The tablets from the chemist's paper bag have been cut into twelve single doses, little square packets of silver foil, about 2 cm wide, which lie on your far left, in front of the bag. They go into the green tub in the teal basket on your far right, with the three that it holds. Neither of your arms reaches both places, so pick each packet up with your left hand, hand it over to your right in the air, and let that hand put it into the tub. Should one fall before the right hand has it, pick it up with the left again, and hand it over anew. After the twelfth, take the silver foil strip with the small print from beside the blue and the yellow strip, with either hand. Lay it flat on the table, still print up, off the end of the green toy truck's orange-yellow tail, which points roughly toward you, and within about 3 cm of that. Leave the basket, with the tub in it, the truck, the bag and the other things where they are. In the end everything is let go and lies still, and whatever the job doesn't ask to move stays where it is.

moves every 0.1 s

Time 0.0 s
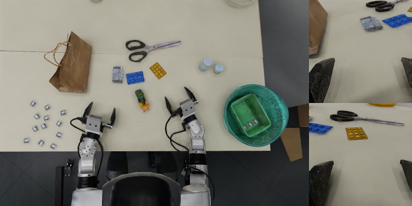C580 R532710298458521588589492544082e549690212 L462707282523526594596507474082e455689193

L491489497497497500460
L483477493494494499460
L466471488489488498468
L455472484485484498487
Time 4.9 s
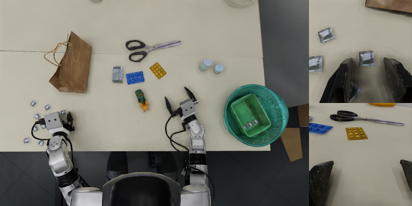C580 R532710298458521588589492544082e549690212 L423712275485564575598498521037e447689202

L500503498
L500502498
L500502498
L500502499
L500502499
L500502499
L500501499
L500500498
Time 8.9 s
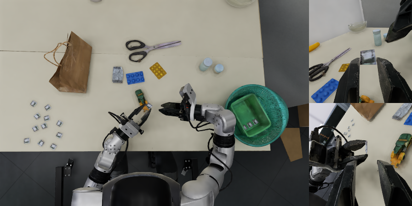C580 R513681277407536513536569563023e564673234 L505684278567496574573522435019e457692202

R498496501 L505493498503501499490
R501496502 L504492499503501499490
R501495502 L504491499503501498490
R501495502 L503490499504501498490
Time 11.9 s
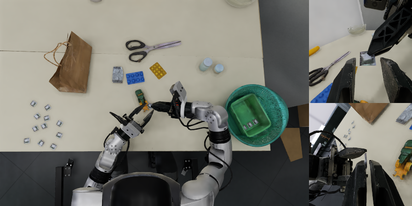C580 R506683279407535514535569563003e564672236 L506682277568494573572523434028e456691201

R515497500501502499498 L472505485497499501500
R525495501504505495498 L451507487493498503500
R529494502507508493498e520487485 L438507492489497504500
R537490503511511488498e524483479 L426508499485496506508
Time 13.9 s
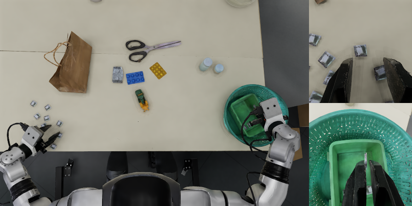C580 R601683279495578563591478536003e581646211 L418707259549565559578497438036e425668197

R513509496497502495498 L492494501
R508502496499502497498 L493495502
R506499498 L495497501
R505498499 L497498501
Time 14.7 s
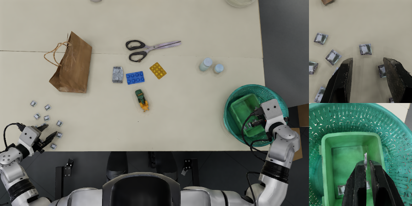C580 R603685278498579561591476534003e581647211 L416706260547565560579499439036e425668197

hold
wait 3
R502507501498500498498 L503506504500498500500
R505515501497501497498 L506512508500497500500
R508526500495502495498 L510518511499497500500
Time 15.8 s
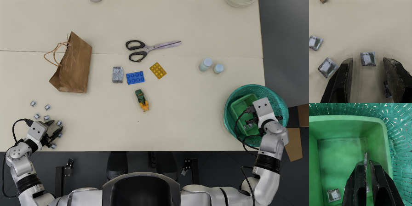C580 R607697279507583555589469534003e580652215 L419711264544565562582499443036e427671199

R502527496494502495498 L502508499
R501517496496501497520 L502506499499500500475
R500508498498501499520 L502504499500500500475
R499502500499500500514 L502504499500501499486
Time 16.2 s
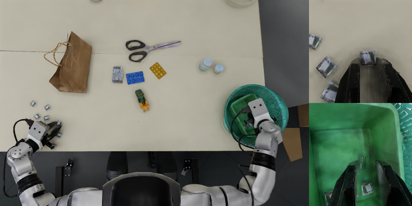C580 R607702278511585552588467534020e580654216 L419712264544565562582499443018e427671200

R499502500 L502503499500501499494
R499502500 L502504499499500499494
R499502500 L502503498499500500494
R499502500 L502503498499500500504
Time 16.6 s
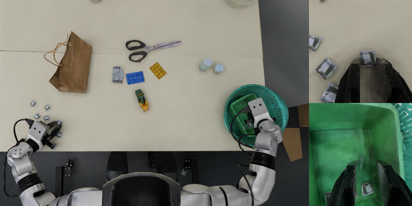C580 R607702278511585551588468534021e580654216 L419712265544564563582499443018e427672200

L501503498
L501502499
L501502498
L501502499
hold
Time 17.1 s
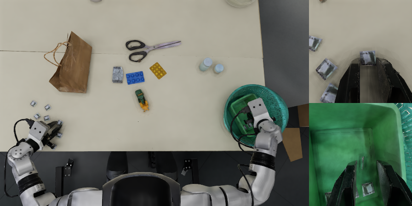C580 R607703278511585551588468534021e580654216 L419712265544564563582499443018e427672199

L500502499
L500502498
L500502498
R498484500502499501500 L500495499
R496469500503499503500 L500488499
R488449502508497510500 L510473501502501498500
R480439505513496517500 L519459507507502498500
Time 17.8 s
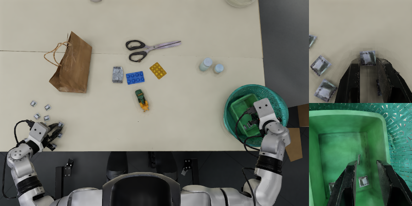C580 R606693277506584554589472535021e581649213 L422710263546565561582496443018e427671197

R459442508514493523500 L539452517515504496500
R440446512515491526500 L553453522519504495500
R425465510511490528500 L565461524522505493500
R420478509509489528500 L571467524522505493500
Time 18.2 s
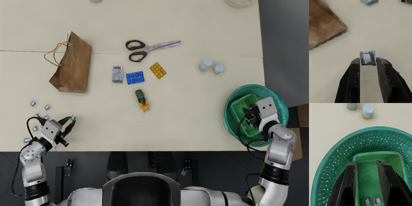C580 R587678280477573564591494540021e581646210 L440697269552548570580502439018e430673193

R418492504503488528500 L575474521522506492500
R418496502499486528500 L578477517522507492500
R420500497494485527500 L579479512522507493500
R423504494490484527500 L581479510522507494500
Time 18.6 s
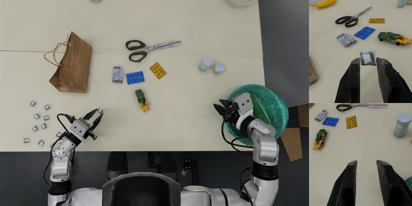C580 R559676282446560559581521554021e580652213 L466690275560525576577509437018e439682194

R427506491487483525500 L583479507522507494500
R431508489486482524500 L584480505522507493500
R435509487484482523500 L578481502520507493500
R438509487483482522500 L572484501518507494500
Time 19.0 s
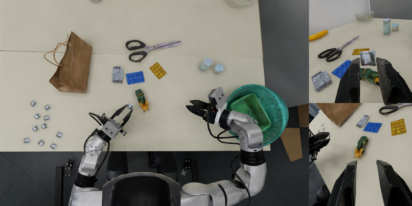C580 R535677280420547537559549564021e578658222 L492685278565502576574518436018e450689198

R445507490484483519500 L558487500513505497500
R450508491484484517500 L549488499508504498500
R458509494488488511500 L530491497504503499500
R462510496491492507500 L517494497502502499500
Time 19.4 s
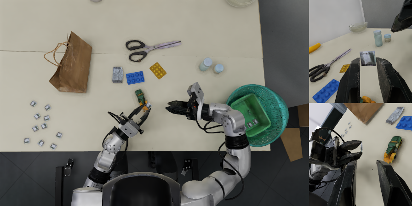C580 R518679278408536517538567564021e572664231 L505683278567495574573522435018e457692202

R470508498496496503500 L507495497
R475506499498498502500 L506493498502502499500
R480503500 L505493498502502499500
R481501499 L505493498502502498500
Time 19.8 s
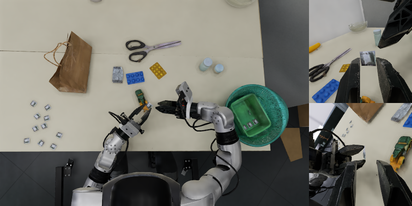C580 R510683279408536515537569562021e568667234 L505683278567496574573523435018e457692202

R485500499 L504493498502501498500
R487499498 L503495498
R489498498 L502496499
R491497498501498502500
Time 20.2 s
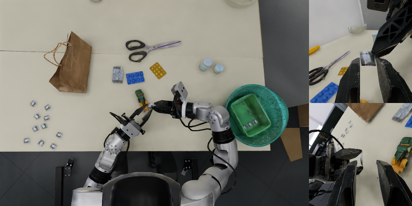C580 R508684279408536515537569562021e566669235 L506682278568494573572522435018e457692202

R494495498501498502479
R496495498501498502479
R497496498500499502491
R498497500
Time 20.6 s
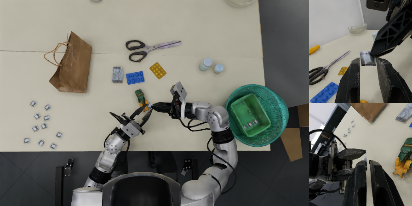C580 R507683278407535513535570562003e566669235 L506682278568494573573522435018e457692202

R498497500
R498497500
R498497500
R498497500
R498498500
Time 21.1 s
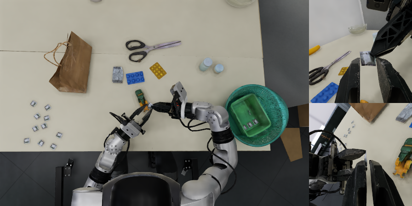C580 R506683278407535514535570562003e566669235 L506682278568494573573522435018e457692202

R499498500
hold
hold
L500501500500500500514
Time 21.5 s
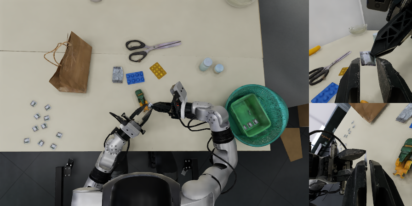C580 R506683279407534514535570562003e566669235 L506682278567493574573522435019e457692202

L499501499500501500511
R507498500501500499498 L487503493499500501507
R515497500501501498498 L474507487497499502500
R525496501504505494498 L455509488493497503500
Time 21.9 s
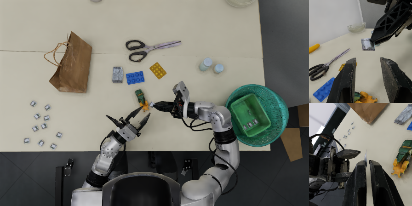C580 R509682279408535516537568563003e568667234 L502683274568496573572522434028e454690198

R531497501506508492498 L444508492490495503500
R539494501510511488498 L433510499486493505508
R545490503513514485498 L426513502483492505508
R553488504514516481498 L423514501482492506505
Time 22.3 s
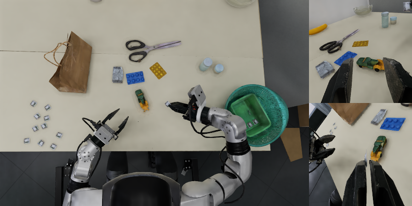C580 R524681280418547533556554563003e574663226 L481687273564512576574516435035e444685192

R557485505515517480498 L420515499482491506500
R563486504514517479498 L421517494482491506500
R567486505514517478498 L419518489482491506500
R575487506513517475498 L421518481482490507500
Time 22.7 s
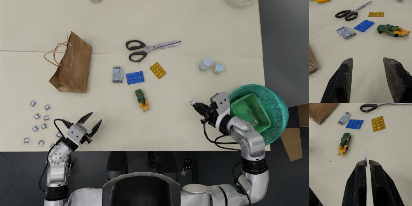C580 R546678280440559554578529555003e580656215 L456694269557533575578507437036e436677189

R579488505512516474498 L422517475482490507500
R583491503508515474498 L425517469483490507500
R586493502506514474498 L427516465483490508500
R586499501502512474498 L435513465485491508500
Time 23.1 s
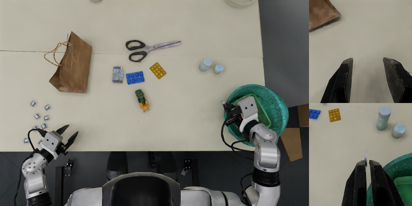C580 R573676281468567567590501543003e581650208 L434702258548553570582499443036e432670184

R586507498498511475498 L441511468487492508500
R573523496494509478498 L450509474490493506500
R560538492491508480498 L456507477492494506500
R539542492491505485498 L470502486496496504500
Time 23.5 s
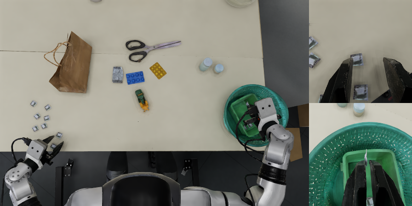C580 R595683280490574566592481535003e581648209 L422706249543563565585496447036e430666184

R526541491491504487498 L480498493498496504500
R515528493494503492498 L486495498500497503500
R510514494496502495498 L488495499500497503500
R508505495497501497498 L488495500500497503500
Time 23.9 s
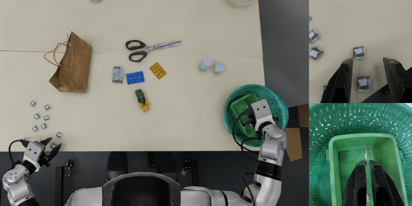C580 R599692279497578562591477534003e581650210 L420706248542564565585497448036e430666184

R507502496498501497498 L488495500500497503500
R506501496498501497498 L491497499
R506501496498501497498 L494498499
R505500498 L497499500
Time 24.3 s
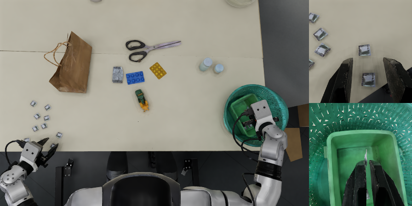C580 R600692279498579561591476534003e581650210 L418705248540565565586498449036e430665184

R503499499
R502500499
hold
hold
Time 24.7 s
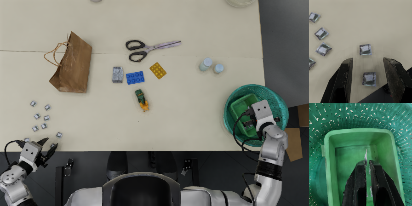C580 R600692278499579561591475534003e581650210 L417705248539565565586498450036e430666184

hold
R501508501498501498498 L503506504
R503515502496501496498 L505511508500498500500
R503524501494502493498 L508517510
R504530498492503492498 L509520510
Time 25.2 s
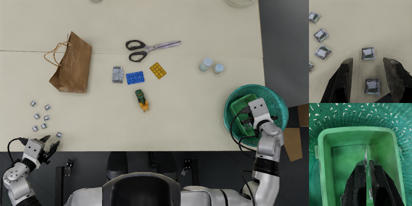C580 R601696279505581558590471534003e581651212 L418708251538564567587499451036e430667185

R503529497492503493498 L508516507
R502524498493502494498 L505514503
R502516497495501496498 L504509500
R501509497497501498498 L503507501
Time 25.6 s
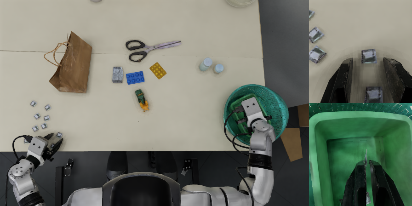C580 R602703279511584553588468534003e580654214 L419712252537565566587499452036e430669187

R500503499499500500520 L503504500500500499476
R499502500500500500520 L503503500500500499476
R499501501500500500514 L503502500500500499486
R499501501 L503502500500500499493
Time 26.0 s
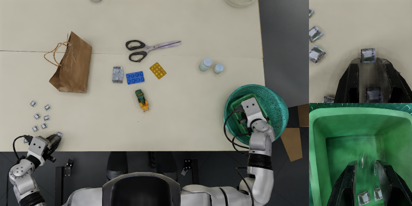C580 R602703279511585552588467534021e580654214 L419712252537565566588499452019e431670187

L503502500500500500493
L503502500500500500493
L502502499
hold
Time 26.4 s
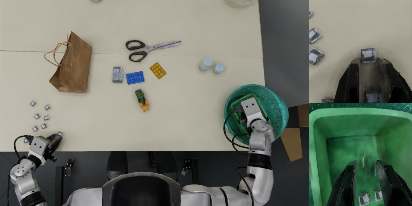C580 R602704279511585552588467534022e580654214 L420712253537564567588499452019e431670186

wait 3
R498485500501500502500 L500494499
R496470500503499504500 L500487499
R490451501508497511500 L510472505502501499490
R483441504512495517500 L519458513507503498490
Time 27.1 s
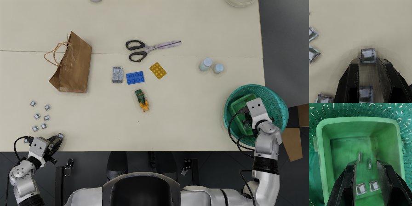C580 R601694277506584554590472534022e581649212 L422709252539565565587497452019e431668185

R463440507514493523500 L537454527515505496490
R446442511515491527500 L549456536519507495490
R430460510511489529500 L560464543522508494490
R423476508508488529500 L567472543522509493490
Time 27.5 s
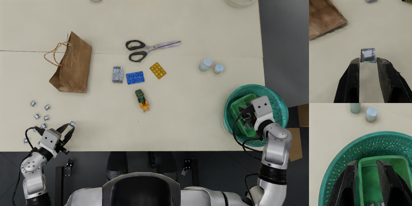C580 R587679280481574564592490539022e581646209 L436697262545551573584502446019e432670185

R421491503502487529500 L572478537521508493490
R421496501498486528500 L576481530521509493490
R425501497493485527500 L579482522521509494490
R428505494490484526500 L582481517522510494490
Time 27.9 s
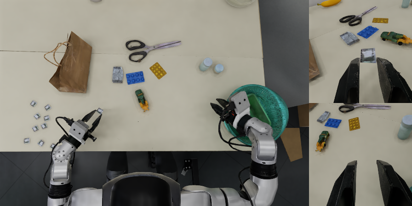C580 R556675283445560558581522555022e580652214 L464690274557524579580509440019e439681192

R432507491487483525500 L584481511522510494490
R435507489486483524500 L586480507522510494490
R439508488484482523500 L581481504520509494490
R443508488483482522500 L575484502518509495490
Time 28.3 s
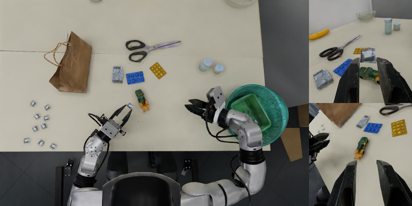C580 R534676281420547537559549565022e577658223 L491685278564502577575518437019e449689198

R449507489483483519500 L561486500513507497490
R453508490484485517500 L551488499509505499490
R459508493488489512500 L532491498505504499490
R463508496492492508500 L518494497502503499490
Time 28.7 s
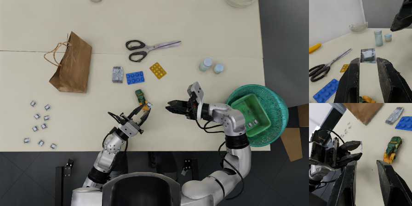C580 R518679279408536517538567563022e572663232 L505683278567495574573522435019e456692202

R471507498496496504500 L508494497
R476505500498498502500 L506492498502502499490
R481503500 L506491498503502498504
R482501500 L505491498503502498490
